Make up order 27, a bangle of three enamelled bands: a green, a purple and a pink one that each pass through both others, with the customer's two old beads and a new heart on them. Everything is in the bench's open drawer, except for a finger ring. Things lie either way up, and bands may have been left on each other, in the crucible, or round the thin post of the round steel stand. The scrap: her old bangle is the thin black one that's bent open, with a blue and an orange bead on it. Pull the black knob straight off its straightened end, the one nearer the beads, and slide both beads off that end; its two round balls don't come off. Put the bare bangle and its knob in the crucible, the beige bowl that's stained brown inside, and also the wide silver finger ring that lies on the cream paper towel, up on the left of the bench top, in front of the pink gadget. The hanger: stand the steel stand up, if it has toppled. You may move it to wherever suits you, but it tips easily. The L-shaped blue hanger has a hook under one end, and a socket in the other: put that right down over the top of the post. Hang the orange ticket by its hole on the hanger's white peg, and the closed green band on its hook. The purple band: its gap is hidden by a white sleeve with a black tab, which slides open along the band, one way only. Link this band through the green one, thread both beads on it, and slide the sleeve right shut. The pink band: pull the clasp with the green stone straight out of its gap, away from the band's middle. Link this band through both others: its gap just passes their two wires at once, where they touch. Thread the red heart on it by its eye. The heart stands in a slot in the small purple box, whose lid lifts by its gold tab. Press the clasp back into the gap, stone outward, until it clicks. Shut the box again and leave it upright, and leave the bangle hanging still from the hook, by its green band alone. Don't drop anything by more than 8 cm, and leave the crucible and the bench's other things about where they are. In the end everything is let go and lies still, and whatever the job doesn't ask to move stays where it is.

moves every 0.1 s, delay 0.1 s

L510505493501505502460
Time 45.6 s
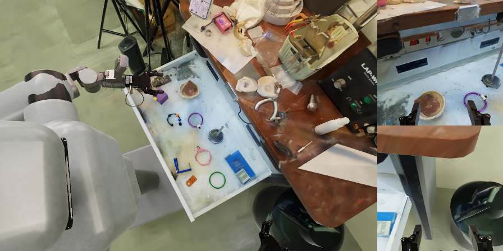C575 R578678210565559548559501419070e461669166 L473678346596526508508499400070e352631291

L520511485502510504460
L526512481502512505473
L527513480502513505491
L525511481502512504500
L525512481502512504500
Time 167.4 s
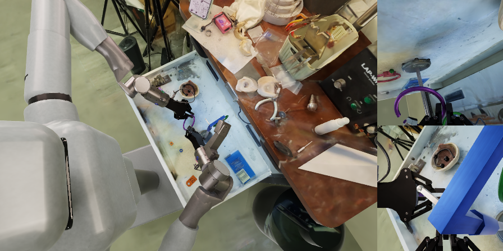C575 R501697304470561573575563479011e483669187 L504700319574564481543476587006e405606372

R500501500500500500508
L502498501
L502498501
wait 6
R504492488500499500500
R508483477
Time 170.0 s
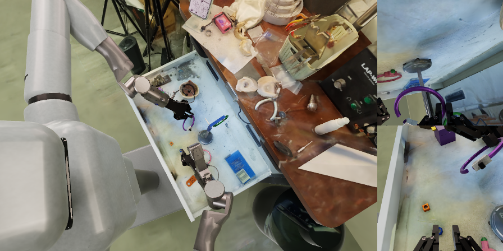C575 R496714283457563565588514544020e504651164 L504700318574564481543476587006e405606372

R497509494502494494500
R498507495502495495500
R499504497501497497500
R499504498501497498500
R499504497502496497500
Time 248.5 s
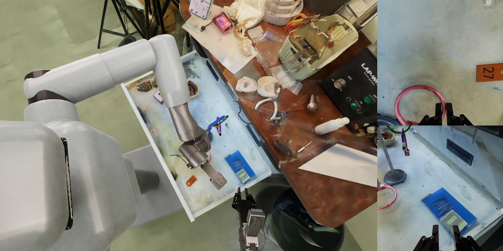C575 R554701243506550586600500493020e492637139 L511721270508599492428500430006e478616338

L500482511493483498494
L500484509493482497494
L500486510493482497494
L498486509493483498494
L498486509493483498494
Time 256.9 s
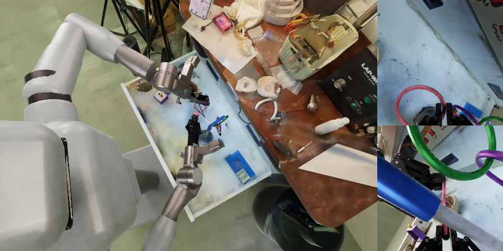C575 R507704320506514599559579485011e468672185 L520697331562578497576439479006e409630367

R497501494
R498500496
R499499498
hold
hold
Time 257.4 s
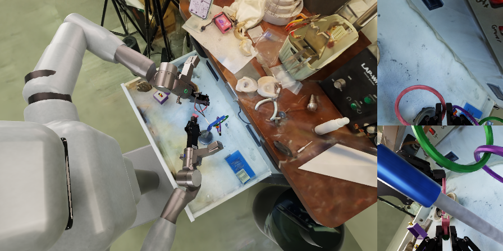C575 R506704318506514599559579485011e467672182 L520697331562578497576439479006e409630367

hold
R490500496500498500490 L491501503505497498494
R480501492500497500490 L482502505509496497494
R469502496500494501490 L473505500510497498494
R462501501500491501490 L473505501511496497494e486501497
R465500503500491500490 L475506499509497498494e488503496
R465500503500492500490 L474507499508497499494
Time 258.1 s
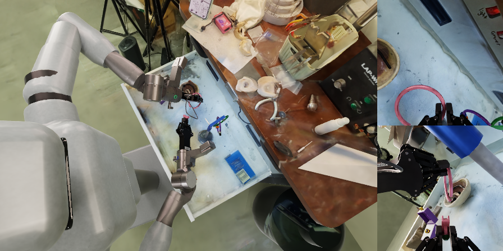C575 R494704317497513599560580491011e466672180 L512696335567572516573437474006e404629366

R463500503500491500490 L474505502510496498494
R464500503500491500490 L475507500508496498494
R469500502500492500490 L471508500510496498494
R469500502500493500490 L467507502513495497494
R480500502500496500490e493501502 L463510500513494497494
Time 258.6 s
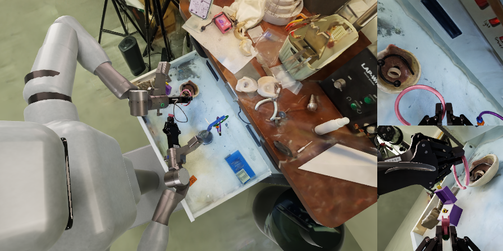C575 R478704318483513598561580500011e465672179 L500697338570561537571438467006e400631364

R491500501 L463510501513494497494
L462512502513494498494e478523480
L462511503514494498494e470524474
L460512505514492498494
L463512505513493498494
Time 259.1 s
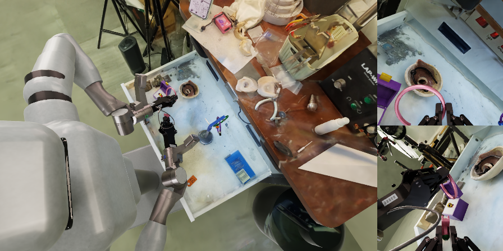C575 R474704318481513597561580501011e464672179 L484697341570541559570442457006e392640356

L475511503507495500494
L478509504506496500494
L481503504508496498494e474507472
L479506503507496499494e473506470
L482505504506496499494
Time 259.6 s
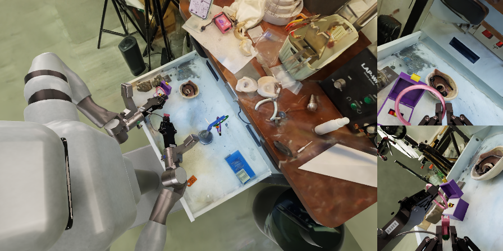C575 R474704318481513597561580501011e463672179 L474699342567528569570446454006e379646343

L489504503503498500494
L492503502502498500494
L493501502503498499494e484502477
L492503501503498499494e481502472
L489504503503497500494
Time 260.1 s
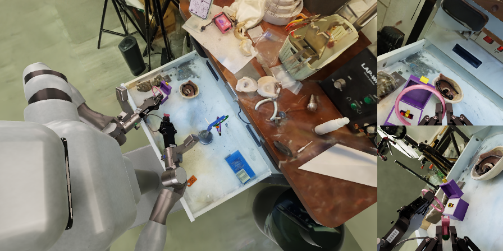C575 R474704318481513597561580501011e463672179 L469700343565520573570447452006e372647333

L491503502503498500494
L493502502503499500494e488500480
L494502501e487499477
L493503502
L497502501
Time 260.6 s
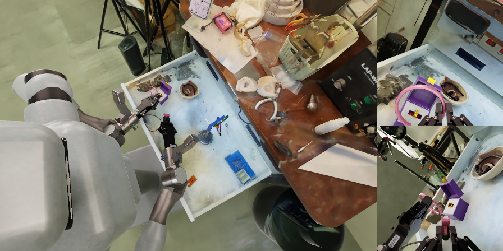C575 R474704318481513597561580501011e463672179 L465701344564516575571449451006e367647324

hold
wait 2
L504502504501499500494
L508503508
L510503510e501507489
L510502509501499499494e499506486
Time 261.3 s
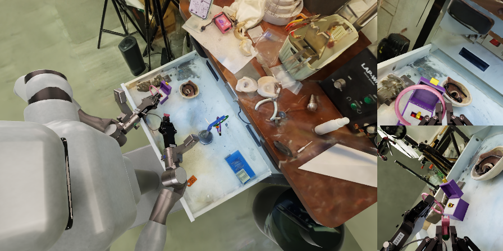C575 R474704318481513597561580501011e463672179 L467702346563516576572450452006e367648323

L504502507
L504502505
L505502505
L505502505e501503494
L504501503e499502491
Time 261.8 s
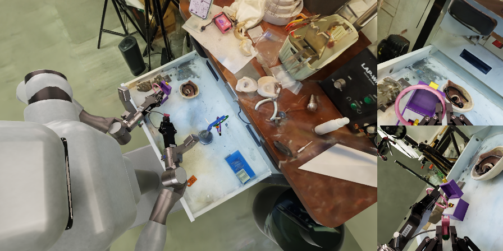C575 R474704318481513597561580501011e463672179 L470703349562516577572449452006e368650320

L501503503
L502504503
L503503503
L502501502
Le499501495
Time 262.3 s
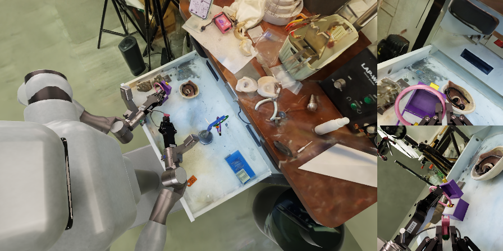C575 R474704318481513597561580501011e463672179 L471705350562516577572450452006e368651318

Le499501494
hold
hold
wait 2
L502501498
L503501497
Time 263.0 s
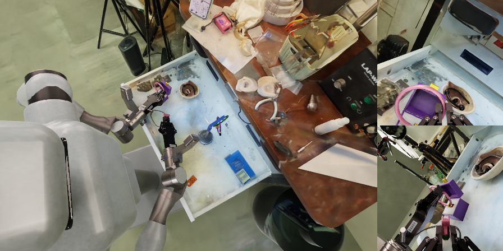C575 R474704318481513597561580501011e463672179 L471705350562515577572450452006e368651317

L502500498
Le499501494
Le499501495
hold
L501500500
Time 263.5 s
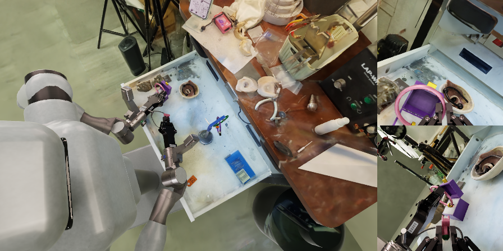C575 R474704318481513597561580501011e463672179 L472705350562516577572450452006e368652316

L502499499
L501499499
hold
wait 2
L502499499
L502499499
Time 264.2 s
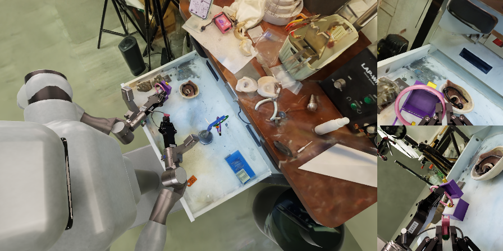C575 R474704318481513597561580501011e463672179 L472705349562516577572450452006e368652315

hold
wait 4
L500500500499499498494
L500499500497498496494
L500499500496498496494
L500499500495499495494
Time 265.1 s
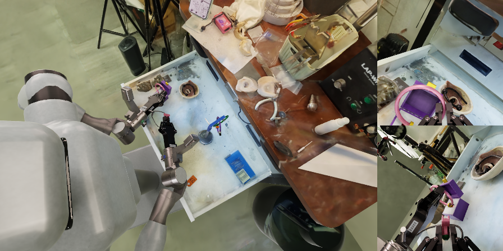C575 R474704318481513597561580501011e463672179 L472705350561516578571446455006e368653315

L500498500495499495494e497499492
L500498500496498495494e496500488
L497500501495497495494
L498499502495498495494
L499498501496498495494e497499492
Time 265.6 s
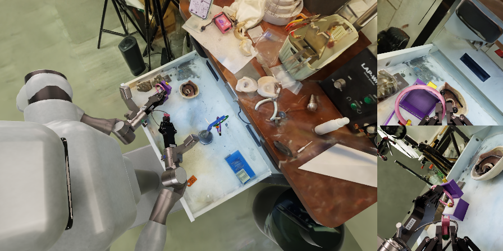C575 R474704318481513597561580501011e463672179 L472704350560517578567437462006e368652313

L499498500496498495494e496499486
L497500501495497496494
L497499502495498496494
L498499501495498495494
L499498500496499495494e495498482
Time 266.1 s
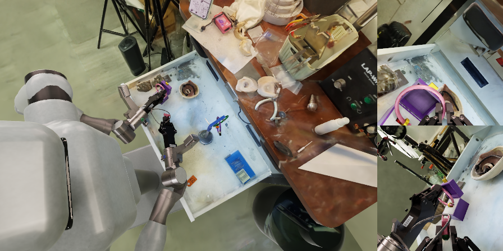C575 R474704318481513597561580501011e463672179 L472703351558518579563428470006e367652311

L499499500496499495494e494498475
L494500503495496495494
L497499503496497495494
L498499502496498496494e497498484
L498499501495498496494e496497477
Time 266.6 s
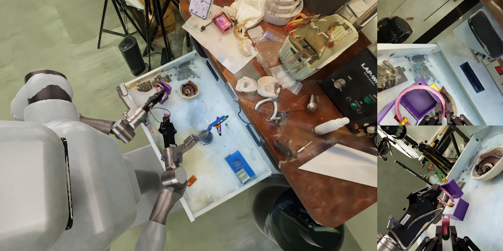C575 R474704318481513597561580501011e463672179 L472702351558519579556421477006e365651306

L495500502495496495494
L497499501498498497494
Le499499493
Le499499494
L498501501
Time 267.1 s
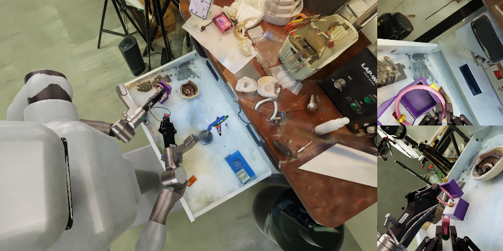C575 R474704318481513597561580501011e463672179 L471702351557519580553417482006e364651300

hold
hold
hold
L499492501498499498494
L498484502496498497494
L498479503496498495494e491489483
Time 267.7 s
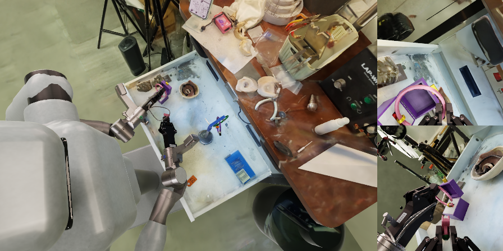C575 R474704318481513597561580501011e463672179 L470700352557520580552416485006e363650299

L497479503496498495494e491488479
L492483506492496493494
L493484508490496490494
L495485507492497490494e493489490
L496487506493497491494e495490486
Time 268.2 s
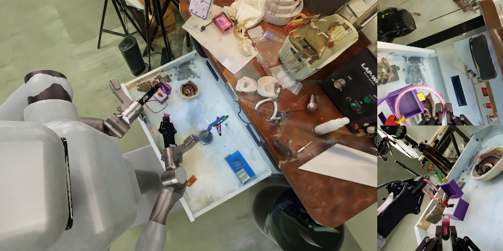C575 R474704318481513597561580501011e463672179 L468692354555523580540408499006e360645295

L495494504496497496494
L498496502
hold
hold
hold
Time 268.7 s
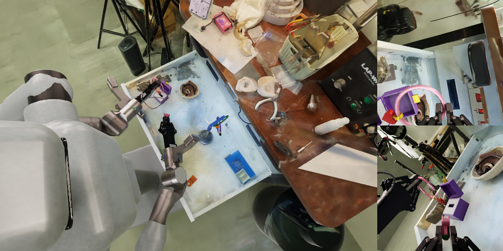C575 R474704318481513597561580501011e463672179 L467690355555524580535406504006e358642292

hold
hold
hold
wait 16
R510496491498500495490 L505497496498505498494
R519493481496500491490 L509494492496509496494
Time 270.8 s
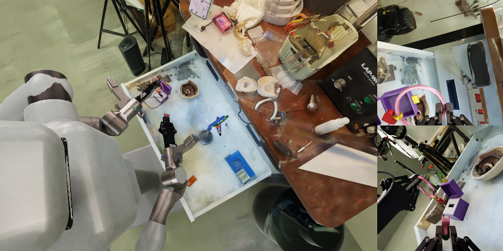C575 R474704317481514597561579501011e464672178 L467689355556524579535406504006e358642292

R526491475496501489490 L510491491496511495494
R527490474496502488490 L511491490496511495494
R526490475496502489490 L510491491496510496494
R525490476495501489490 L510491491496511496494
R526491475495501488490 L511490491496511495494
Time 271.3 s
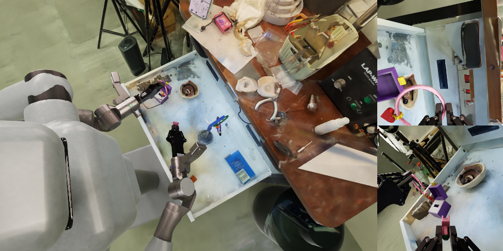C575 R486700306486524596575566494011e468668167 L473686350572525565527404507006e354635299

R526490477496501488490e504491481 L510491492496510495494
R529492478495502488490e504492484 L514491492495511495494
R530492479495502487490 L517491492495513495494
R524494483496501489490 L515491494497510496494
R527494487495502488490 L520492495496511495494
